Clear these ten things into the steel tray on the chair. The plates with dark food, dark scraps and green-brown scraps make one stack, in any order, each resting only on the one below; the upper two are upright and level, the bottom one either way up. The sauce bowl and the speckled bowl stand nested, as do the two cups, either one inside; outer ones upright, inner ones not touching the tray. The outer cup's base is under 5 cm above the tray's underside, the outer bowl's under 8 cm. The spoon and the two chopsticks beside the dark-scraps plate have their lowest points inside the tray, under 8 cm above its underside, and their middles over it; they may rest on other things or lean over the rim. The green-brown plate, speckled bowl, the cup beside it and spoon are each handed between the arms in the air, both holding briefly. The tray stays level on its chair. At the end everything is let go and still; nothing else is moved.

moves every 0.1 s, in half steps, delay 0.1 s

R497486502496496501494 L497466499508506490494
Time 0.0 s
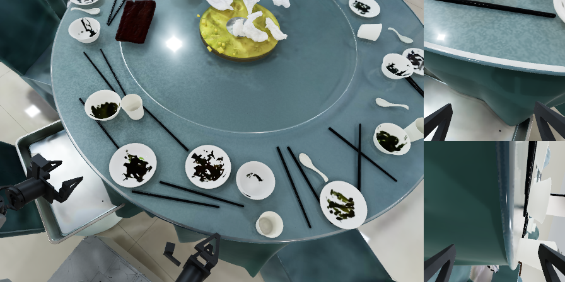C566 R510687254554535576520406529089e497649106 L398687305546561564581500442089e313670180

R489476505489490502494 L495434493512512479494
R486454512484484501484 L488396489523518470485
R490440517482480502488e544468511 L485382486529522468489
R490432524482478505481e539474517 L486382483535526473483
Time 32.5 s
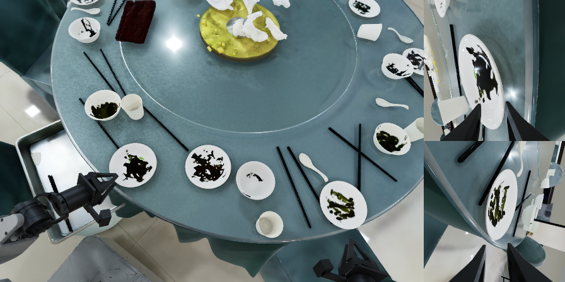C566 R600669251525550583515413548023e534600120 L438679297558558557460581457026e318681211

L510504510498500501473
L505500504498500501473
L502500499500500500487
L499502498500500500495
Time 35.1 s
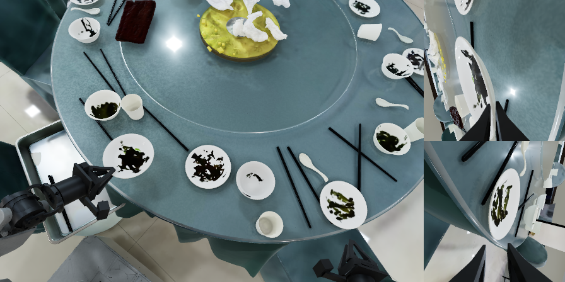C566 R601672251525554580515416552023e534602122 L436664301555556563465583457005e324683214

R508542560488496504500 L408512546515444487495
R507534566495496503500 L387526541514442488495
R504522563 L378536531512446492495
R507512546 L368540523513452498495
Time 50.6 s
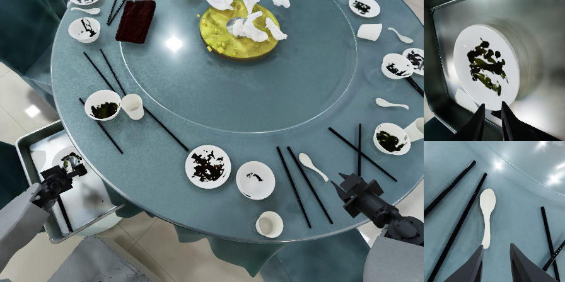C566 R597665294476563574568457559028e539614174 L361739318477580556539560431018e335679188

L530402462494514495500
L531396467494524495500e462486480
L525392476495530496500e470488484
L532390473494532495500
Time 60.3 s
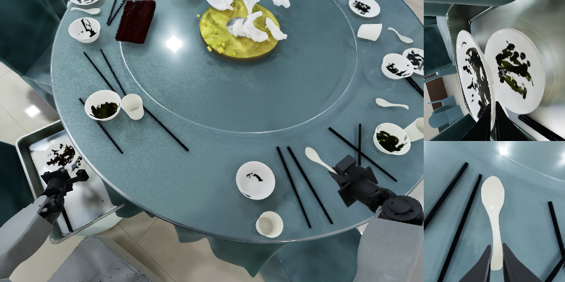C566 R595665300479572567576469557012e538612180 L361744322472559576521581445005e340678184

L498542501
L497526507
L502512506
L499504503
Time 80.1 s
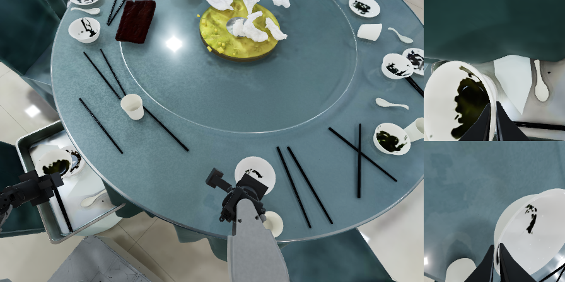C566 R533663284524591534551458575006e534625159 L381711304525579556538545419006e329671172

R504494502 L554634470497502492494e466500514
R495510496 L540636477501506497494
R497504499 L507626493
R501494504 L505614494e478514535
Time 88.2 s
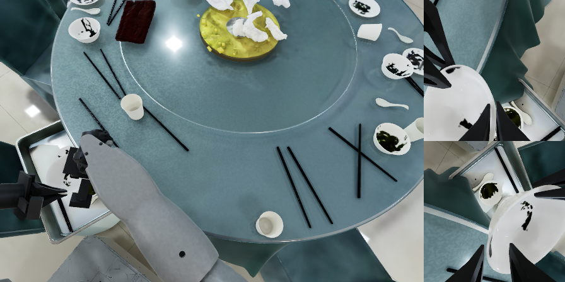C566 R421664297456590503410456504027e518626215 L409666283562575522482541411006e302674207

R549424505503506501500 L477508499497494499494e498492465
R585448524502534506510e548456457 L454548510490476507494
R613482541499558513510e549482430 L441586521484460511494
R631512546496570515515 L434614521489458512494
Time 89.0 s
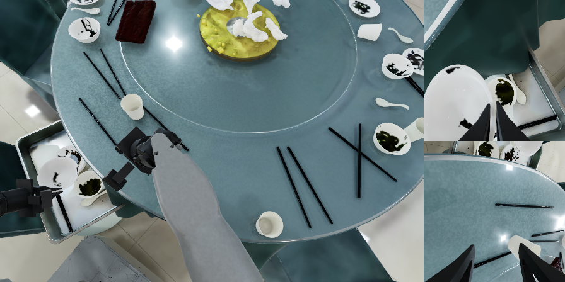C566 R457654309451581532443443559052e531622194 L390697291543580542514540410006e308667179

R637514484474558533510 L486618522503468498494
R644514466467552537513 L511610526503472491494e561514480
R642512453465548541509e514506415 L529604531504472488494e556520500
R640510442462544543512e510506420 L526604528503480491494
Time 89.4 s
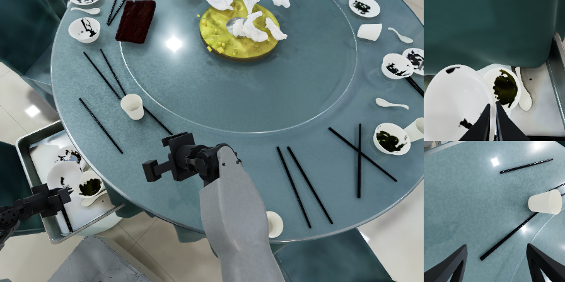C566 R483654305442574535485449584068e534622180 L389719297535576555535543417006e320667171

R633512433461540546508 L520606522503486493494
R629516423463534545511 L516602506500492493494e509516523
R629514423467534544508 L507596500e481514535
R628514422471532542509 L497572502
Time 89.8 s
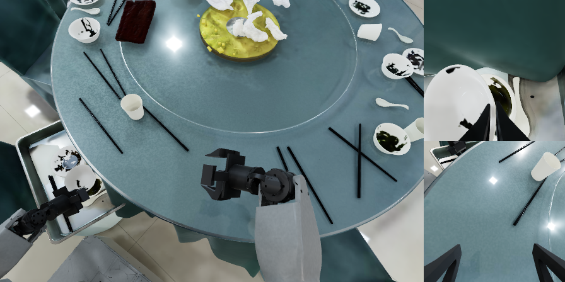C566 R508653292427560534521473594080e536621166 L393739299535574558543542420006e325671174

R628518417476530539506 L493556505
R622526413483528536506e494506431 L501534504
R617532410487528533500e491508431 L506528501e480506524
R611544404493526532500 L504514499e473504524
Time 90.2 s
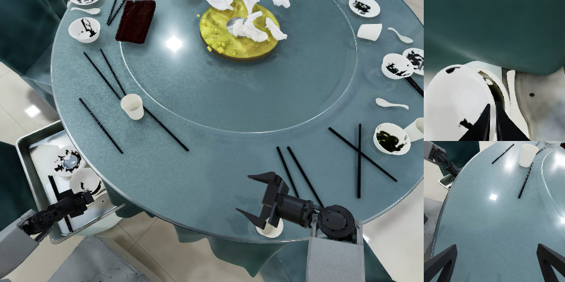C566 R532654277420543542543492590087e536620154 L391747300534574559544543421006e322672178

R608552399498524526500 L502506499
R602554401503522522500 L492502506
R597550404506522520500
R576544423506518515500
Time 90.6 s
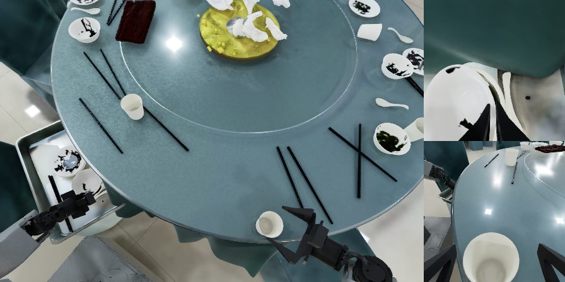C566 R552662259421528555557498582087e534621144 L392748299535574558543543420006e320672180

R556544437504514512500 Le482500512
R533534460504512509500 Le480500514
R522528475504510509500
R500522490502506506500
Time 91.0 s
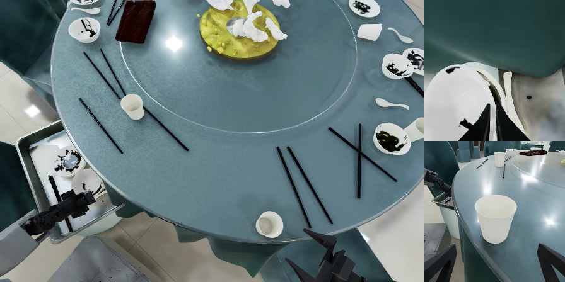C566 R561668250425521563564499577087e533623140 L392748300535574558542543420006e318672181

R491518504
R489510505
R494504502
R496504501
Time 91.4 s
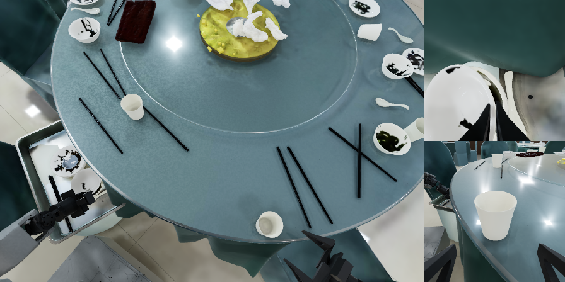C566 R561670250426520564565500576087e532624139 L392748300535574558542543420006e318672181

R497504499
R497504499
R497504499
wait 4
L501496497500500500518
L498494494500500500518
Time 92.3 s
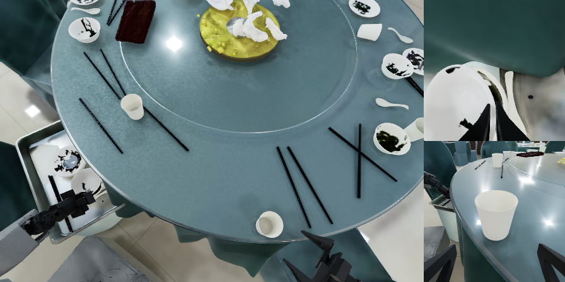C566 R560670250426520564565500576087e532624139 L391748300534574558542543420008e318672181

L499494496500500500515
L499498496
L491490484
L486476473
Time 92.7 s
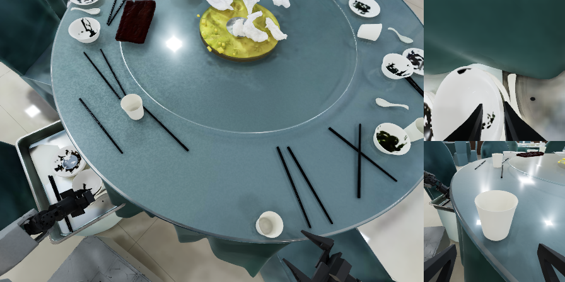C566 R560670250426520564565500576087e532624139 L392745300535573559543544421022e316671180

L478450461
L475430454e449460465
L484398470506506508505e441462478
L493380490513508513505
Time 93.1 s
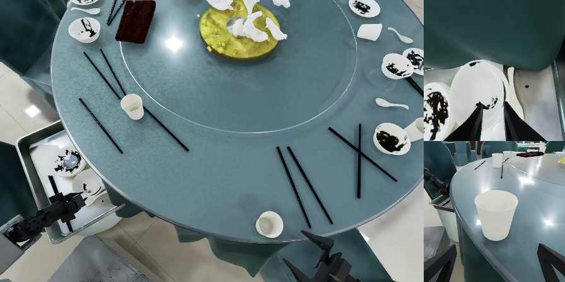C566 R560670250426520564565500576087e532624139 L388732293533573560542545421024e310666176

L509364516524512517511
L523360530531514520509
L529362538533516523513
L529362546535516522509
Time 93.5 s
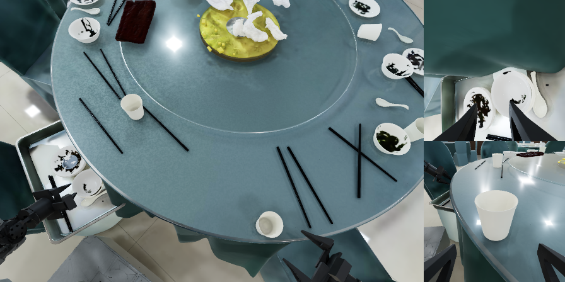C566 R560670250426520564565500576087e532624139 L391705298528565571528565429038e301665181

L533362552530516516515e491528574
L537364554525514512511e511536575
L541380552512508499516
L542392551502508492511
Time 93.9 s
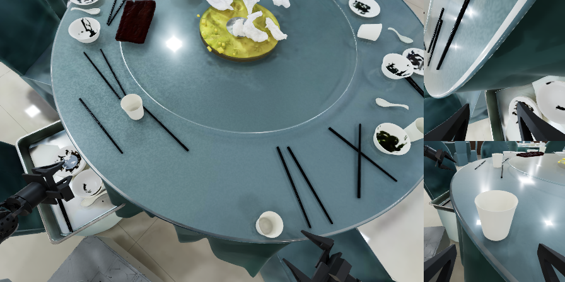C566 R560670250426520564565500576087e532624139 L398679307530555578516577439056e301670196

L540414550493506486514e571548558
L535428551486502480509e600552536
L538446544475500471512e623552520
L544456535469500465508
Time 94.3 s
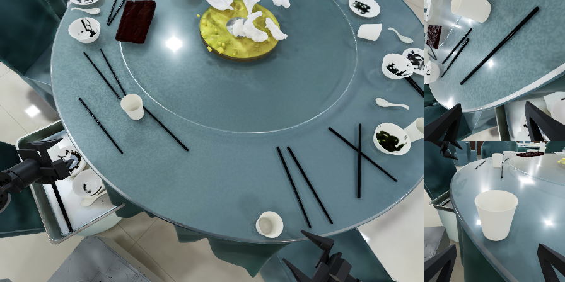C566 R560670250426520564565500576087e532624139 L404666316539559570522568430072e313678208

L537458543473500468511
L532466543472502470507e617530536
L528474548474504472508e628524534
L536474548470506467505e631520539
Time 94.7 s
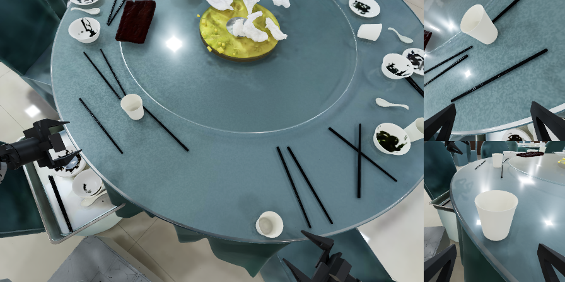C566 R560670250426520564565500576087e532624139 L409659324551563559533549419083e332684217

L542476554470510463506
L533478562473510465500
L528488568475512467500
L530496572475514467500
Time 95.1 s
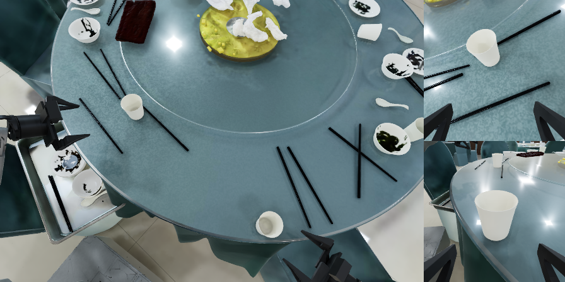C566 R560670250426520564565500576087e532624139 L415655336570558542536522409088e351686228

L536504567477514470500
L543508563481514472500
L541510542488510482500
L537512526490506490500e514494527
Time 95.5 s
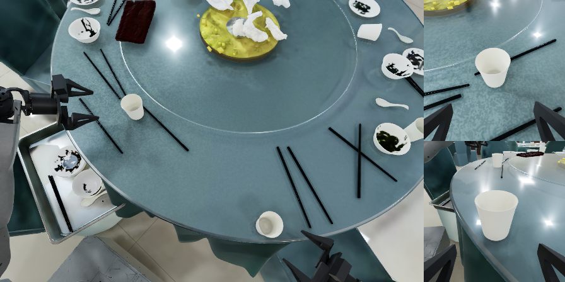C566 R560670250426520564565500576087e532624139 L422657349583548529531504405088e360685239

L525510512497504495500e496498515
L519516504
L505510504
L501504502
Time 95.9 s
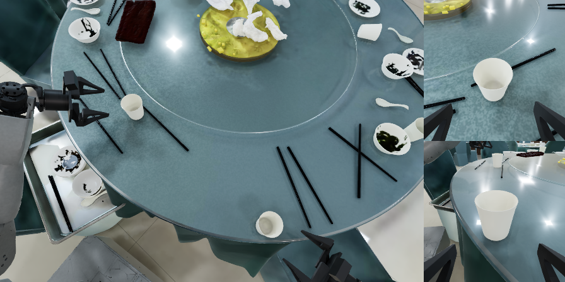C566 R560670250426520564565500576087e532624139 L427659350584547526529501404088e362684242

hold
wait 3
L518512505498502504500
L535522512496502508500
L555532520496500508500
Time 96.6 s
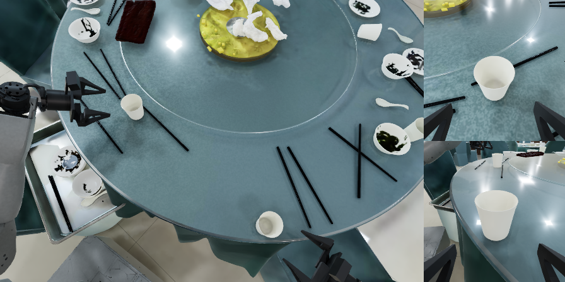C566 R560670250426520564565500576087e532624139 L429662351583549525528501404088e364684243

L567534524
L558532521
L551526511e517494510
L539518507e502498511
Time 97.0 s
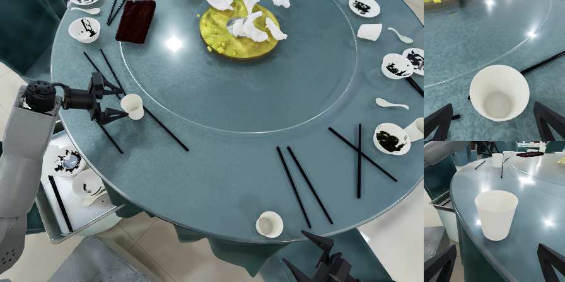C566 R560670250426520564565500576087e532624139 L441668356582551526530501404088e368682246

L527514503
L509508506500500500460
L501502504500500500460
L499498503500500500460
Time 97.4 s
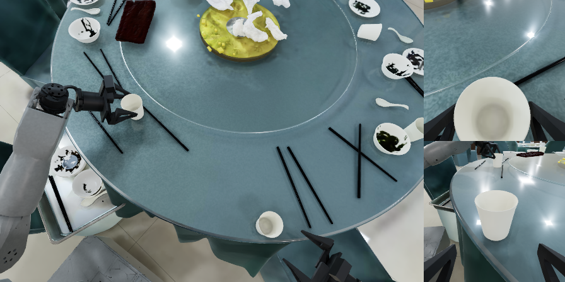C566 R560670250426520564565500576087e532624139 L445670356582551524528500404067e369682246

L499498503500500500460
L498498501500500500460
L500498500500500500460
L498488501
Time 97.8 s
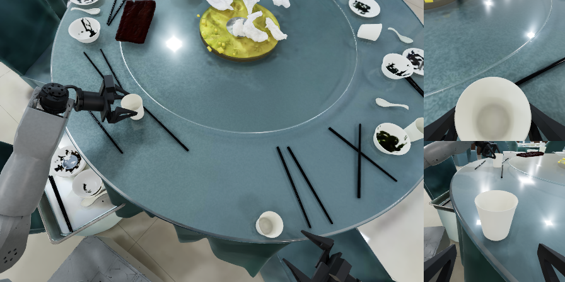C566 R560670250426520564565500576087e532624139 L445670356582551524528500404067e369682247

L498476501
L500456500
L501442502
L501436502
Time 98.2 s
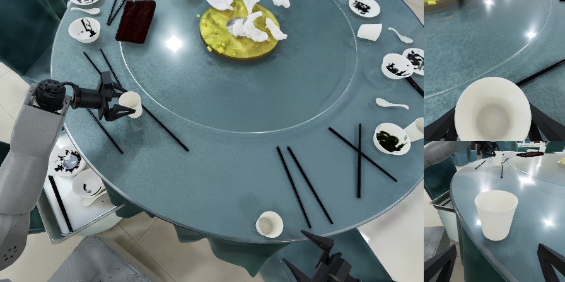C566 R560670250426520564565500576087e532624139 L443664356582552525529499404067e369681249

L503438501
L503462501
L503484501
hold
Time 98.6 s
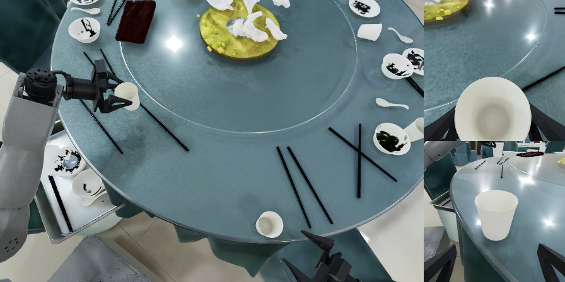C566 R560670250426520564565500576087e532624139 L444656357582551525529500404067e369680253

hold
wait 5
R486506515 L495492493507496503490
R470512528501500502500 L489484488514490503490
R450514544 L480478475528482505490
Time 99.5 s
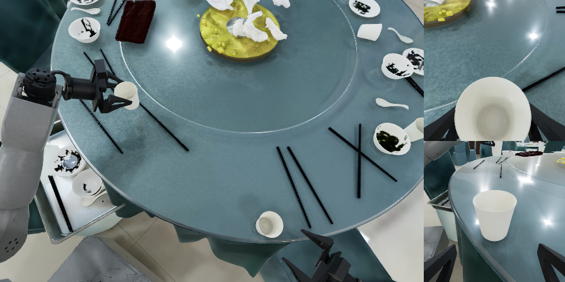C566 R559670252426519565566499575087e532625140 L443654356580551530532506405067e368681249

R434520553 L473480465537474508490
R440518546 L474486452540474509490
R453512535 L473490450539476507490
R470506523 L464496459536474507490
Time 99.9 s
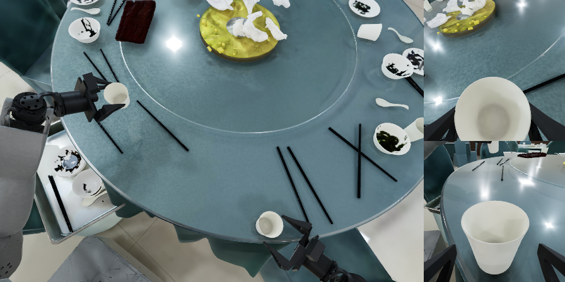C566 R547674262425518564565499576087e531627142 L437650350569543558547534419067e365684233

R480504516 L458498463535474508490e448508410
R488504508501498502460 L451504464532476507490e428506421
R497502502501500502460 L443506464530478508490
R500502500500500500460 L424510474528472510490
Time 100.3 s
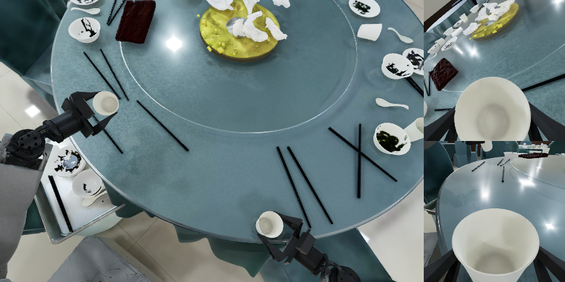C566 R545674264425518564565499576060e531628143 L429648343555528579558554439067e356685215

R502500499500500500460 L427514472526474509490e422492430
R502500499500500500460 L427518468523476506490e411490437
R502500499500500500460 L419520471523476509490
R502488499 L399524477523472509490
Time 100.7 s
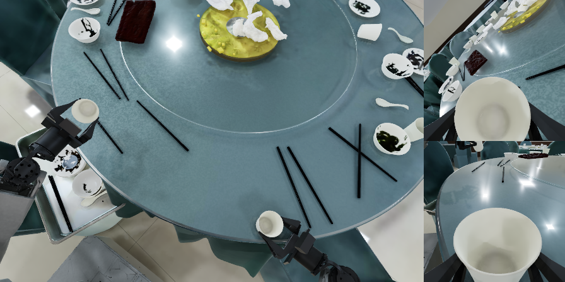C566 R545674264425518564565499576060e531628143 L413650338537514592565567463067e343683201

R500476500 L403528472519474506490e430474429
R502460499 L410544460511474502490e428468431
R503444498 L412554456506476501490
R511436498 L423572444495478496490
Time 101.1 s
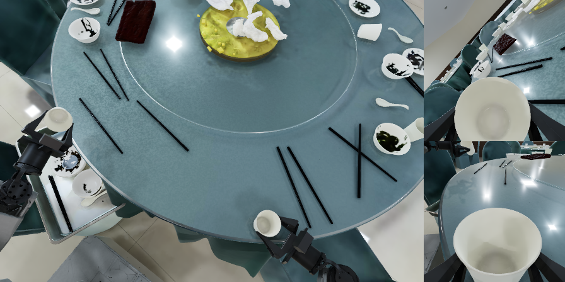C566 R542671264424518563564501577060e531627141 L394656332519504598568571484067e333678186

R513430501 L431588436485480489490e467454413
R510454500 L443606425475482481490e458450422
R506478501 L453616418468488481490
R503494501 L465620415463490477490
